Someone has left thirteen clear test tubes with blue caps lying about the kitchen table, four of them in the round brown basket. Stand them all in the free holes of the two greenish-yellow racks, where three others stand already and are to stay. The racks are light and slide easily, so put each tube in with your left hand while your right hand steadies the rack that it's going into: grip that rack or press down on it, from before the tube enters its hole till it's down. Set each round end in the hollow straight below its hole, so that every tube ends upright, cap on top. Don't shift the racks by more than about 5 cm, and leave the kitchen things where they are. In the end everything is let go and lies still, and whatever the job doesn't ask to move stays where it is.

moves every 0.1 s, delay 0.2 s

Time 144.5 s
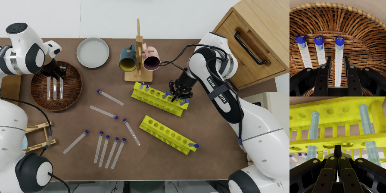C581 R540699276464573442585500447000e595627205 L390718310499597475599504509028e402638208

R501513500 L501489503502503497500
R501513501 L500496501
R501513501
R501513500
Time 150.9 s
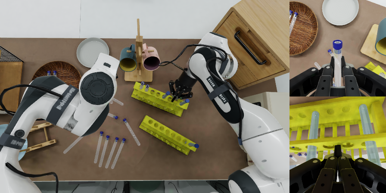C581 R540699276464573442585500447000e595627205 L461666294477592532590508542015e425592164

R501513501 L539486489512500506490
R501513501 L539487490513500506490
R501513501 L539487491515500507490
R501513501 L532489493513500506490
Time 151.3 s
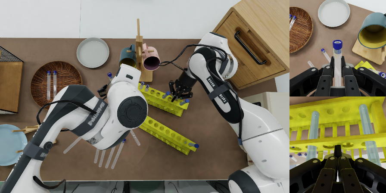C581 R540699276464573442585500447000e595627205 L474664290471586542590509543015e429592162

R501513501 L536490493514501506490
R501513501 L538490494515501507490
R501513501 L529492496512501505490
R501513501 L532494496513502506490
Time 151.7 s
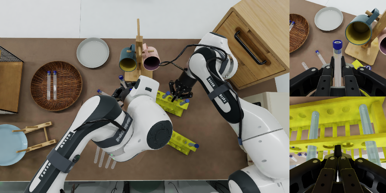C581 R540699276464573442585500447000e595627205 L485661288467578554590508543015e431592161

R501513501 L533495497515502506490
R501513501 L536496499517503507490
R501513501 L539497498519504507490
R501513501 L537499499519504507490
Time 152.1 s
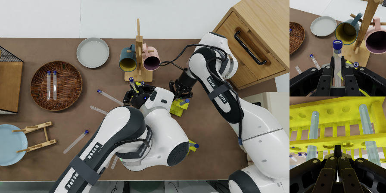C581 R540699276464573442585500447000e595627205 L495661287466568565591507541015e435592161

R501513501 L534499501520505507490
R501513501 L530499503520506506490
R501513501 L526500505521506505490
R501513501 L522501506521507504490
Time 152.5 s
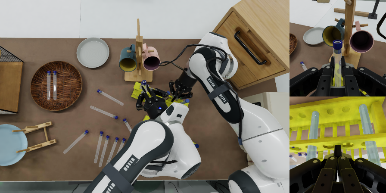C581 R540699276464573442585500447000e595627205 L506662286468552579594505535015e438594162

R501513501 L518501507521507503490
R501513501 L514503508519507502490
R501513501 L511503508517506502490
R501513501 L507500507512504501490
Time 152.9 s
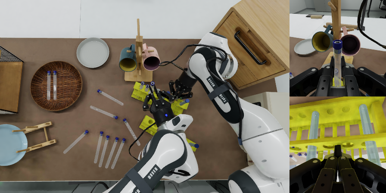C581 R540699276464573442585500447000e595627205 L513665288474535590596503527015e441596163

R501513501 L505500506508502501490
R501513500 L504498505506501500490
R501513501 L503498505506500500490
R501513501 L503497504505500500490
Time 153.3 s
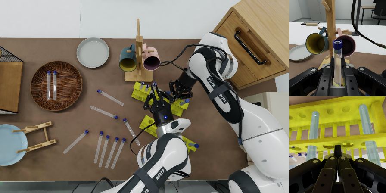C581 R540699276464573442585500447000e595627205 L514668289477528593597502523015e442597165

R501513501 L503499503505500500490
R500513500 L503500503504499500490
R501513501 L503500502504499500490
R501513501 L502498502504499500490
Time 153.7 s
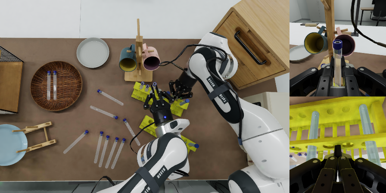C581 R540699276464573442585500447000e595627205 L514670289478527594597501523015e443597165

R501513501 L502495502504499500490
R501513501 L502493503504499501490
R501513501 L502491502504499501490
R501513501 L502491502504499501490
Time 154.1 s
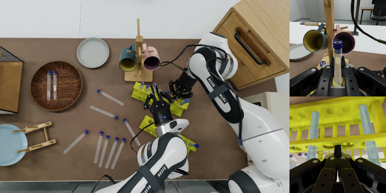C581 R540699276464573442585500447000e595627205 L514671289478527594597501523015e443598166

R501513500 L502491502504499501490
R501513501 L502492502504499500490
R501513501 L502494502
R501513501 L502497503
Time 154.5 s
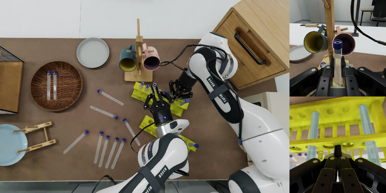C581 R540699276464573442585500447000e595627205 L514670289477525594597501523015e443598166

R501513501 L501499503
R501513501 L501500503
R501513501 L501501502
R501513500
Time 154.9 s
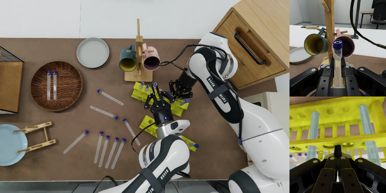C581 R540699276464573442585500447000e595627205 L514669290477523595597500523015e444598166

R501513501
R501513500
R501513501
R501513500
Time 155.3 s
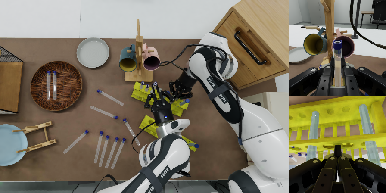C581 R540699276464573442585500447000e595627205 L515669290477523594597500524015e444598166

R501513501
R501513501 L500502499
R501513501 L500505498502500501490
R501513501 L500508498
R501513501 L500510498
R501513501 L499512498
R501513501 L498512499
R501513501 L498513499
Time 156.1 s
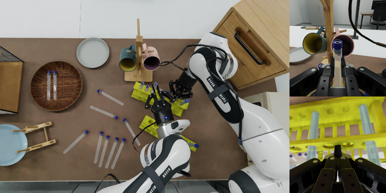C581 R540699276464573442585500447000e595627205 L515672290477522595597501523015e445599167

R501513501 L498513499
R501513501 L498515499
R501513501 L498517499
R501513501 L498520499
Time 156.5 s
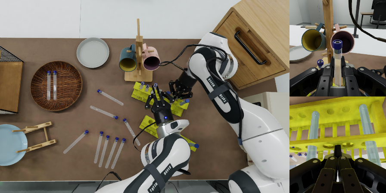C581 R540699276464573442585500447000e595627205 L515675290477522595597501523015e446600169

R501513501 L498521500
R501513500 L498522500
R501513501 L498522500
R501513501 L499522501
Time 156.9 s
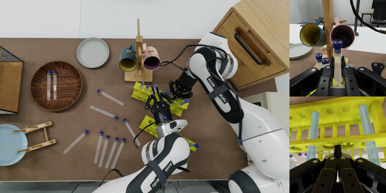C581 R540699276464573442585500447000e595627205 L516681290477522595597501523015e448602170

R501513500 L499522501501499499490
R501513500 L499515501
R501513501 L500514501
R501513501 L500512501
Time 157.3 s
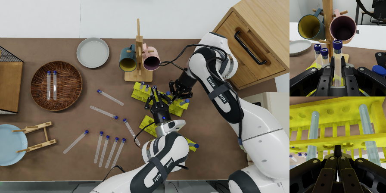C581 R540699276464573442585500447000e595627205 L515688290477522595597500524015e449604172

R501513501 L499510500499500500490
R501513501 L499510500
R501513501 L498509500
R501513501 L498509500
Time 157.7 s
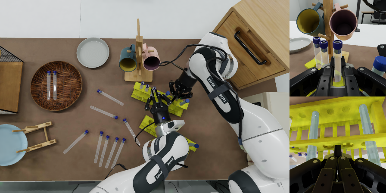C581 R540699276464573442585500447000e595627205 L515691290477522595597500524015e450606174

R501513501 L498509499499500500490
R501513501 L498509499
R501513500 L498507499
R501513501 L498507499
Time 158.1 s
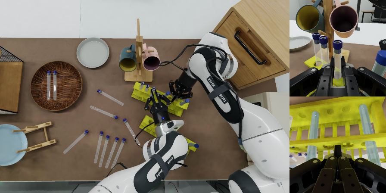C581 R540699276464573442585500447000e595627205 L515693290477522595597501524015e451607174

R501513501 L498507499
R501513501 L498507499
R501513500 L498507499
R501513500 L498507499
R501513501 L498507499
R501513500 L498507499
R501513500 L498507498
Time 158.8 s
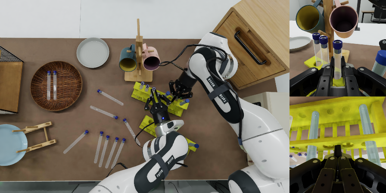C581 R540699276464573442585500447000e595627205 L515693290477522595597500524015e451607174

R501513501 L498507498
R501513500 L498507498
R501513500 L498507498
R501513500 L498507498
R501513500 L498507498498500500514
R501513500 L498506498498500500508
R501513500 L499504495498500500508
R501513500 L501498493
R501513500 L503484490
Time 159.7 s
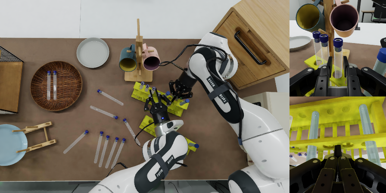C581 R540699276464573442585500447000e595627205 L515696290476523594597501524022e451607174

R501513500 L505474486
R501513501 L501469482
R501513500 L496464478
R501513500 L479462480
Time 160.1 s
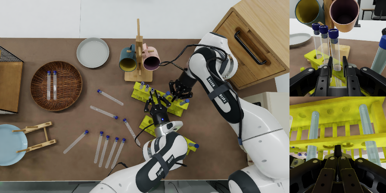C581 R540699276464573442585500447000e595627205 L516697288477524594597501524023e451607174

R501513500 L464462483
R501513501 L463466487
R501513501 L456471494498500500500
R501513500 L453476499496500500500
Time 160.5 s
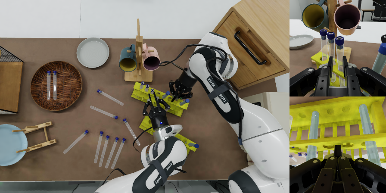C581 R540699276464573442585500447000e595627205 L510692284476523594597501524023e448602170

R501513501 L449479502494500500500
R501513501 L461479501495500501500
R501513501 L462480502492500502500
R501513500 L462482503489500503500
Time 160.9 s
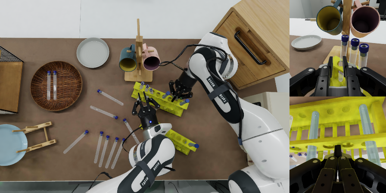C581 R540699276464573442585500447000e595627205 L497690286474527593596502526023e442598167

R501513501 L456484505486499504500
R501513501 L465482504489499503500
R501513500 L464483505489499503500
R501513501 L464485504488499503500
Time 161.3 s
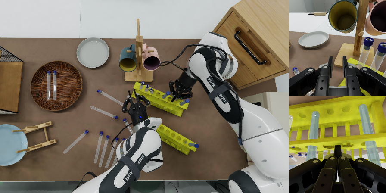C581 R540699276464573442585500447000e595627205 L486691289471537589596506528023e437595165

R501513501 L459487506485499504500
R501513501 L468485504489500503500
R501513501 L467485506489500502500
R501513500 L466486507488500502500
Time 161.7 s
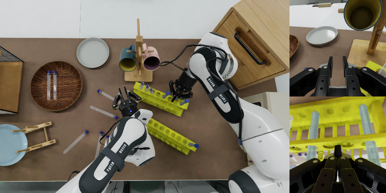C581 R540699276464573442585500447000e595627205 L474692291467546582594512531023e433594165

R501513501 L461488508486500502500
R501513501 L470486507489501501500
R501513501 L469485510489501501500
R501513501 L469486511489501500500
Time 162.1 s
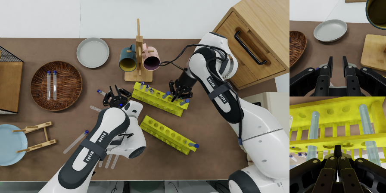C581 R540699276464573442585500447000e595627205 L463694294464556575593517532023e430593165

R501513501 L465487514487501500500
R501513501 L474485512491501500500
R501513500 L472486514491502500500
R501513500 L471489515490502499500
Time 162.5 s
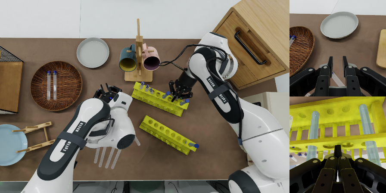C581 R540699276464573442585500447000e595627205 L452695296462565566592521533023e427593166

R501513500 L466492517488501499500
R501513501 L475491516491502499500
R501513500 L473493518491502498500
R501513501 L473495518490502498500
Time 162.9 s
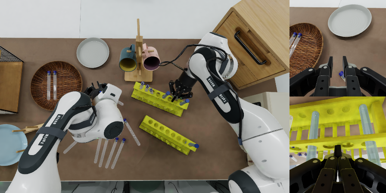C581 R540699276464573442585500447000e595627205 L441696298460571558591524533023e424593167

R501513501 L469496519488502497500
R501513500 L464496522487502497500
R501513501 L461497523487502496500
R501513501 L466496522489502497500
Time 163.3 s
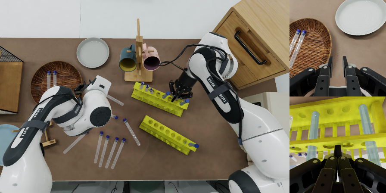C581 R540699276464573442585500447000e595627205 L430699301461579547591525533023e421595171

R501513501 L465497521488502496500
R501513501 L465498519486502496500
R501513501 L471495517488502496500
R501513500 L470496517487502495500
